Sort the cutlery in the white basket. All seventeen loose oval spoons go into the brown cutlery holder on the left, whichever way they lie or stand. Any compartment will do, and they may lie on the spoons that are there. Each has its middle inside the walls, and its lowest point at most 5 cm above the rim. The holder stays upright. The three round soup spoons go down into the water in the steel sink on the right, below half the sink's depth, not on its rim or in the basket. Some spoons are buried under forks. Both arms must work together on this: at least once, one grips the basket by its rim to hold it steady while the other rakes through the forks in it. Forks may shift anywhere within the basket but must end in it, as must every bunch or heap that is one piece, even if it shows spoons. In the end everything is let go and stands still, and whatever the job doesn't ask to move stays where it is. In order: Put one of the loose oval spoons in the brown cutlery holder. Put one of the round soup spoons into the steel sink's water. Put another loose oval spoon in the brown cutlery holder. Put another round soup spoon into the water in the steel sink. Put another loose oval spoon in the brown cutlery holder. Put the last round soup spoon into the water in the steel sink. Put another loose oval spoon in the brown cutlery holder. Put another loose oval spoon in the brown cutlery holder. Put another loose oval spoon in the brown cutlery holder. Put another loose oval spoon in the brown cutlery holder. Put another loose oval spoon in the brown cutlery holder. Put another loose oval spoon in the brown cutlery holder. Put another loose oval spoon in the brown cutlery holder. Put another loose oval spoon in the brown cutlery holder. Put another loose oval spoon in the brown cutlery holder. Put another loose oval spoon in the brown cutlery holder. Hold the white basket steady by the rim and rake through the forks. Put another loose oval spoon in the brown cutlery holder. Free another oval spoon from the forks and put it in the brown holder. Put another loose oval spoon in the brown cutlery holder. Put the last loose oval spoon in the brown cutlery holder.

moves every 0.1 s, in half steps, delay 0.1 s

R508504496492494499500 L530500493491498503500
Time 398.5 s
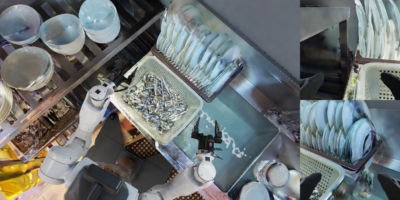C578 R571755281519528594598500480083e511779181 L473756358556529578581498442083e404777252

R515506492484488497500 L561500487480494504500
R525506489479482495495 L596494478473494504500
R529508489474478495495 L603500478469492511500
R534508488472478495495 L613506473463490515500e550430620
R532510487473478493500 L630506466458492518500e601426600
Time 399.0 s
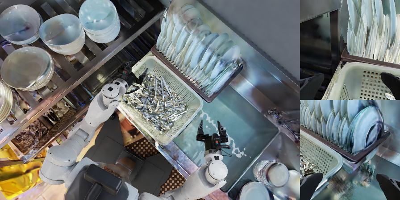C578 R576757278506544590600495496079e527773176 L489755354552543574584489447083e410772264

R530512487472478495500 L634500459456500523500e619414591
R529510489472478495500 L635490451459508526500e621404574
R531510489472478495495 L610480450471524530500e576388581
R530510487472478495495 L586478453477536530500
R532510486474478495495e570408486 L547476467488540530500
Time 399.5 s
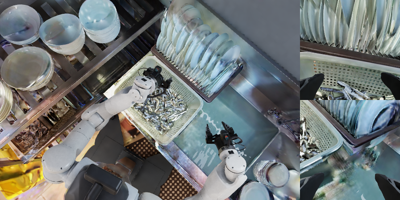C578 R584760275490567574598492520073e551754172 L521754340546576546579490439083e429744287

R532510487474478495500e565400490 L535474465493544527500e466336583
R535514484471480492500 L517478476501544528500
R530512485470478494500 L510478482506546525500
R532508486472478495495 L502482488511546525500e489298496
R534506488473480493495e530432542 L494484494516548527500e506314468
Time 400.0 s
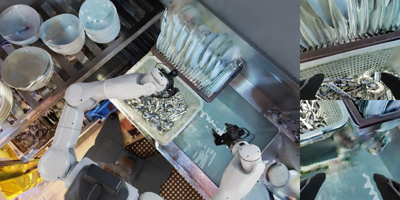C578 R590763271480583551590496543069e564733175 L529749329544586525546502411083e425705299

R533504490475480494495e530414537 L483490501525550525500e508362465
R535506484472478495500 L477494501530552525500e501410471
R534522469472480495493 L472500501530552523500e490442480
R532538454472482495494e509438522 L479504495528548518500
R513566437490496499490 L480504496527546515500
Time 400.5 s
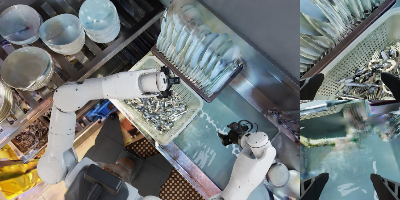C578 R597768265476593526580504560060e568717179 L525748329539588528501530405083e424680293

R488584428507510504492 L479504495527546515500
R471598418516518510490 L479504495527546515500e489450475
R460596425520520509493 L479506495527546515500e490454473
R462590426518518508492 L478504497528546516500
R460584432516516510495 L479508493528546518500
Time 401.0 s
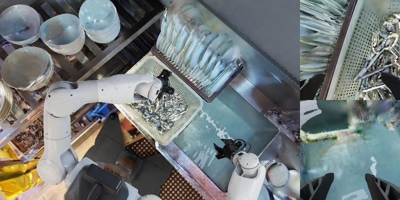C578 R592789249476585546588499547045e565712161 L520749329541585533458550424083e421670289

R469566447510514508495 L479506493526546517500
R476550458508510507500 L482506492524546517500
R486524478505506504500 L484506490522548516500
R496512488 L486506491522548516500e482492496
L489508490520546515500e485496499
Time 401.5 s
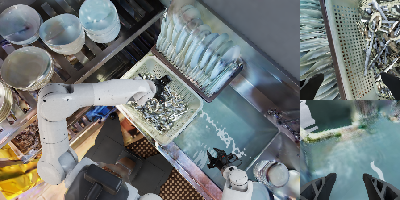C578 R587799241476581554592500540041e561707153 L517750327543583534425554463083e419665285

L490510486518548517500
L492508485520550517500
L494508485518548517500
L498510482515550518500
L499510483515550518500
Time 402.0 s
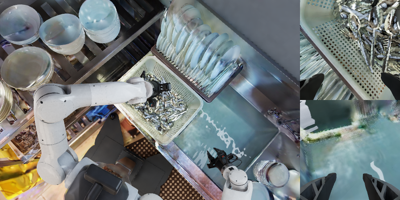C578 R587799241476581554592500540041e561707153 L515752323545585527411544511083e417663284

L503506486517548518500
L503506486517548518500e507506504
L503506486515550518500e504510508
L501508484513548517500
L503506484515548518500
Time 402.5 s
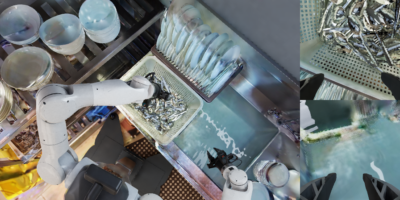C578 R587799241476581554592500540041e561707153 L515754319542589520419526552083e419664284

L504508482515550518500
L505508485515550518500
L503508484515548518500
L504508482513548517500
L503508484513550517500e514514509
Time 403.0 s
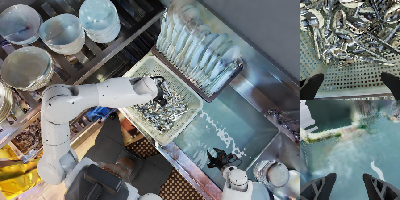C578 R587799241476581554592500540041e561707153 L516756314535593516450504586083e424664283

L503504484515548518500
L502502482514548520500
L500498481514550520500
L497496484514548520500
L496492482513548519500e536474462
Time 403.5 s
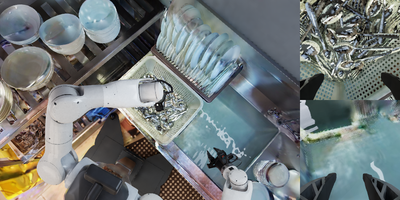C578 R587799241476581554592500540041e561707153 L515757310523596515500485599083e429665282

L496490482514548522500e543464447
L490482492518546523500
L489482490516548522500
L489478488516548522500
L487476487516546522500
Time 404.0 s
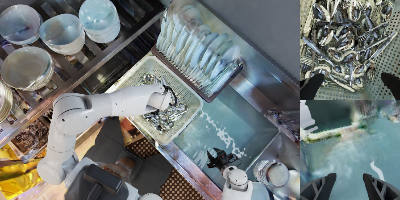C578 R587799241476581554592500540041e561707153 L513754305511598519547478586083e436660273

L489478488514544520500
L489480490513542519500
L489486490509532516500
L492490493509522511500
L495496496504512506500
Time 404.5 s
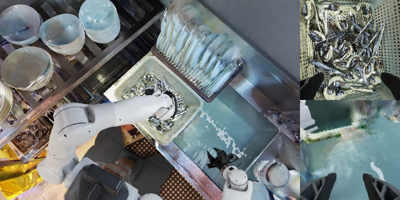C578 R587799241476581554592500540041e561707153 L511749302504596527575479563083e439656265

hold
hold
hold
L498514506501510504493
L497528514500520506493
L496542520499528510488
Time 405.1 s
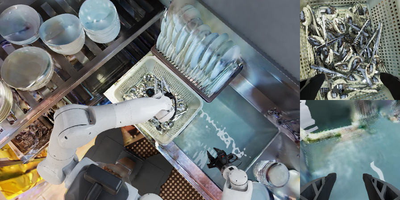C578 R587799241476581554592500540041e561707153 L510752303503596527581482555077e441657265

L496548524500534513491
L496552524500534513486
L498552525498534512490
L497552527498536512486e513534532
L497552527501536511490e511536531
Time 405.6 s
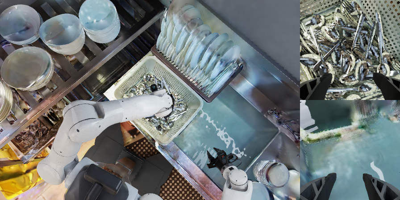C578 R587799241476581554592500540041e561707153 L509765309501596527597493525055e445663270

L497546520499530510488
L499540521499526508493
L501532517500522506493
L498524512498516506495
L502512507499508502500
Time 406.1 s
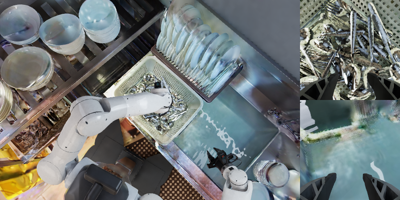C578 R587799241476581554592500540041e561707153 L508774314499597525600500502041e447669274

L503504503e497508509
Le495506509
hold
hold
hold
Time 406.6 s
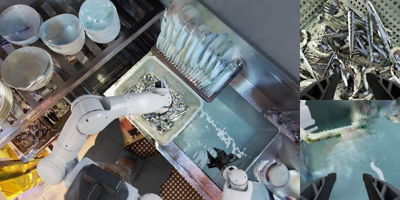C578 R587799241476581554592500540041e561707153 L508774314500597526600500501040e447671276

hold
L498516518500500500478
L499530535500500500478
L498538544500498500488
L500536542
L501542534
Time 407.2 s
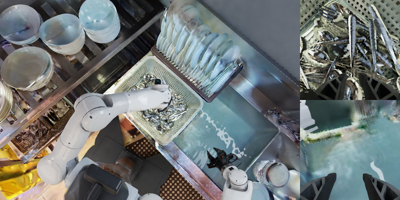C578 R587799241476581554592500540041e561707153 L508781321499597526600500502018e448677279

L502546526
L501538515e502536520
L501526509e499528516
L503516505
L501510503
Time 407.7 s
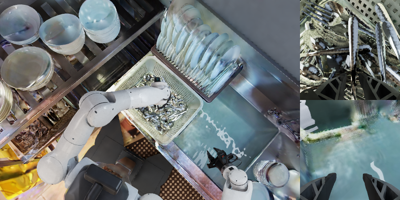C578 R587799241476581554592500540041e561707153 L508790325499597525600500502018e449684283

L501504503500500500481
L501500503500500500481
L501500503500500500494
L500500500500500500495
L500500500500500500495
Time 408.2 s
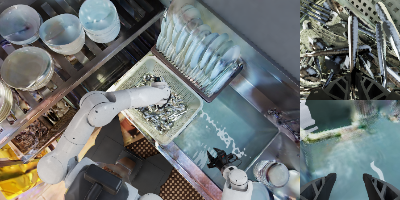C578 R587799241476581554592500540041e561707153 L508790326500597525600500502005e449684283

L500500500500500500495
L500488500
L500476500
L502452501
L501438498
L492420499500492500495
L480410497498484499495
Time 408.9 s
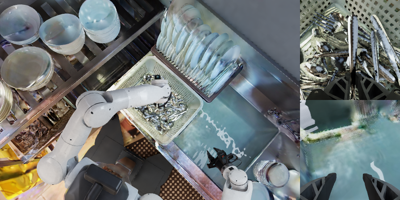C578 R587799241476581554592500540041e561707153 L507778325498597525600501504005e446678281

L467418497501472498495
L457432496501464498495
L458448492498468499495
L463452496500472500495
L472462495500478500495
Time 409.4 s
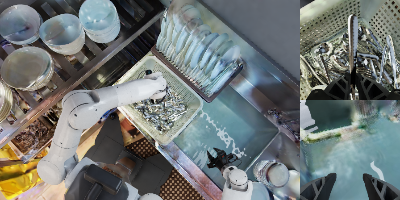C578 R587799241476581554592500540041e561707153 L497761325492597524595500532005e439668279

L479470495500482500495
L489484496500490500495
L496494499
hold
hold
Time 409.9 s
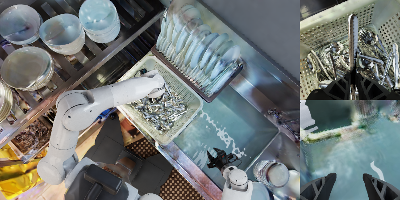C578 R587799241476581554592500540041e561707153 L494757324490597523592500539005e435663277

hold
L468498483503492503495
L436496466504482506495
L405494449508476509495
L391494442509472510495
L384496438509470511495
L381498439508470513495
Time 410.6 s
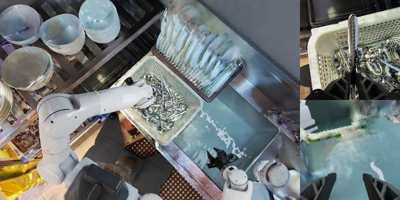C578 R587799241476581554592500540041e561707153 L471755312478594526580502560005e425654271

L382506443510474514495
L381514447511476516495
L379528453511480518495
L381538460511482518495
L382552467509486522495
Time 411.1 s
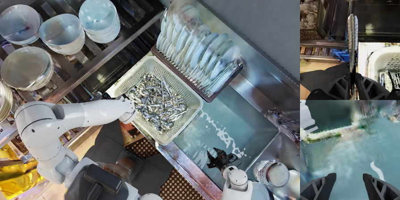C578 R587799241476581554592500540041e561707153 L441760300459587529564504576005e418649266

L386562474509492524495e538506500
L388568477509494524495e558516509
L386568481510494527495
L389570479508494526495
L389570477508494526495e557570563
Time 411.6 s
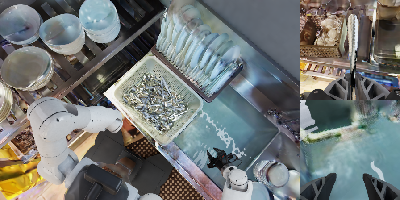C578 R587799241476581554592500540041e561707153 L413777296441573535558508581005e426656272

L397566480507494523495e570576549
L404558484507496523495
L426546488505496516495
L446534492504498512495e558558509
L475516500504500508495e549530491
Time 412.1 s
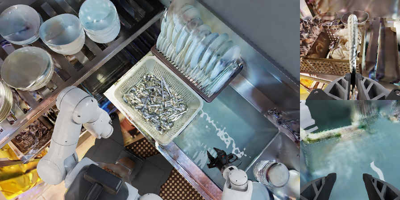C578 R587799241476581554592500540041e561707153 L391791292428560535552512585005e437672284

L494504504
hold
hold
hold
L466492495508502507495
L431484485518504517495
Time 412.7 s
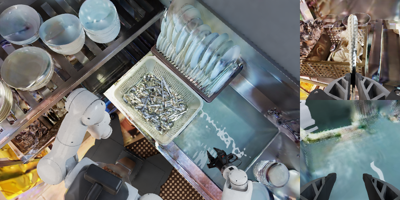C578 R587799241476581554592500540041e561707153 L389791293427557538552510585005e445680283

L396478469521504526495e587588479
L384476469524506529495e589624481
R501484498496490494500 L381472472525508532495
R499470497489478490500 L381474470523508531495
R499448504486470487500 L393482491520514522495e474644527
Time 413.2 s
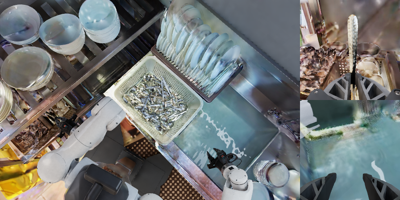C578 R587797240475584548588499547041e562707154 L359784285419527552554504584005e456706282

R499440508484466484500 L405492512515518511495e438622540
R482428528484464484500 L417496521509518505495
R466422544484464484500 L435502531504522501495
R446418566489466488500 L449516527497516495495
R434420577492472491500 L461528521492508491495
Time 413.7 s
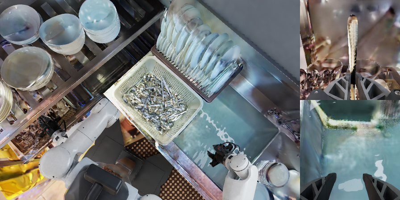C578 R581780247475594525570499572041e564710161 L340785291428521566568500573005e447731287

R429424579494474492500 L478536516488502485495
R429424579494474492500 L487544508483498482495e497500501
R428434583492468491500 L489552509480496478495e499494504
R426442587493464489500 L492560512476496477495
R436462576491460489500 L489558513479494476495
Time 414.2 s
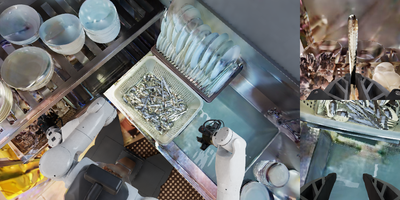C578 R561764267477597511548501588041e568711182 L336798293433545560567502574005e442733289

R447478569491456489500 L489556513479496476495
R460508556491458490500 L490550511481496481495
R466522550492458493500 L490542511484496484495
R470534545491460495500 L494538511487498483495
R470536545491460495500 L493532508488498485495
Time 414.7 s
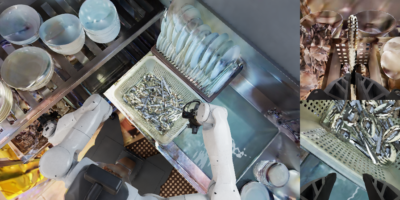C578 R549765283483598497510505599041e565701207 L334811295442566548565503576005e437732292

R468538544491458495500 L496528507489498488495
R469538542492458493500e461486578 L496524507491498490495
R472536539492462493500e459486571 L496520505492498493495
R479530537494466494500 L496518505494498494495
R483524530495474496500 L497516503494498494495
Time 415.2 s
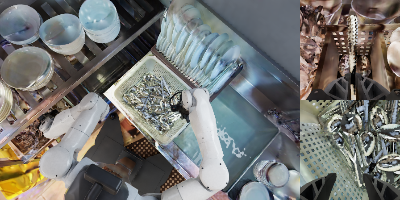C578 R541774294491599486473511596041e557699224 L333818297447574541564504577005e434731294

R489520521495482496500 L496514501494500494495
R499512510497492497500e482486521 L497508501
R501504503e491482508
R509498499
hold
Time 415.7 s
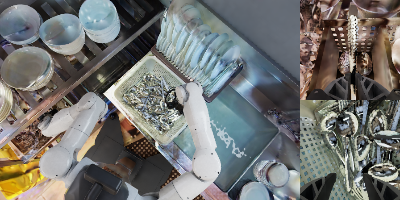C578 R539776296494598483466514593041e553699231 L333819297449577539564504577005e432732294

hold
hold
R498520493499498504477 L500500500500498500516
R494538487498498506477 L500500500500498500516
R492550480496498507488 L502500501500500500512
R492550478497498508500e500502500
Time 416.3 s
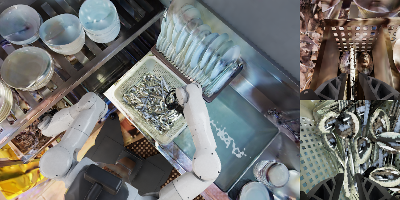C578 R538782295491598482464514592019e553700231 L333819296448577538563504577020e432732294

R494550481e497496501
R501548484
R498538489
R497530491
R497518495
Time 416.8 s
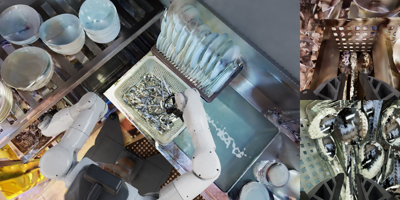C578 R537792292488598482463513592019e554701231 L333819296448577538563504577020e432732294

R499514496e490490509
R499508497498500499481e490488509
R503500497498498499481
R503500499500500500493
R503500499500500500494
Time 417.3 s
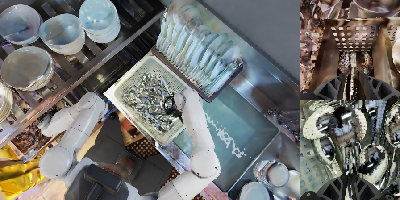C578 R536794291488598481463513592006e553700231 L333819297448577538563504577020e433732294

R503500499500500500494
hold
R502488501
R502476501
R500450500
R500432500
R496408507e492444491
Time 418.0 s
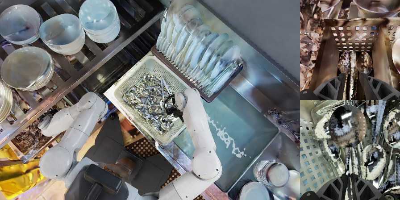C578 R537786291488597481463514592006e553696230 L333819297448577538563504577020e433732294

R491396508e487438494
R492398510
R489410509
R488428511
R490444509e478460503
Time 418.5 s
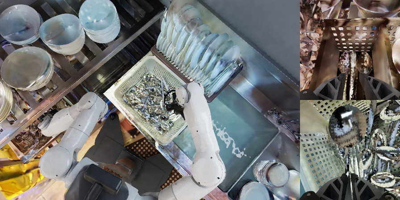C578 R534763293488597481463513592006e551685228 L333819297448577538563504577020e433732294

R494472504e482470504
R505490504
hold
hold
hold
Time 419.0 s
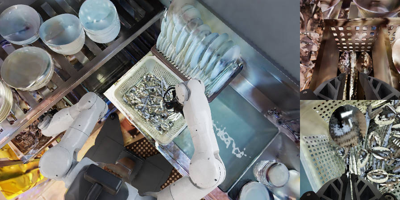C578 R533759293488598481463513592006e550681225 L333819297448577538563504577020e433732294

hold
R523500474501506498494
R548500451503512499494
R573498428505520497494
R581500416508522496494e543480396
R585502410508522496494e538484388
R588502409506522496494
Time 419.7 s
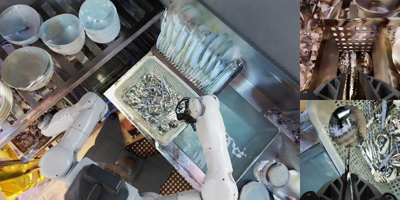C578 R551760275488599488479509597006e559680207 L333819297448577538563504577020e433732294

R584520414508522496494
R581536417508524496494
R571560427505522497494
R567578438507522498494
R556596445505520497494
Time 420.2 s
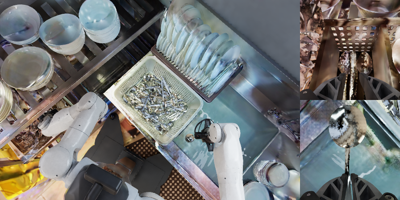C578 R572772256490599497499503600006e565687185 L333819297448577538563504577020e433732294

R549604453505518497494
R536612463503512499494
R530620468500510500494
R518624477498506499494
R510626482
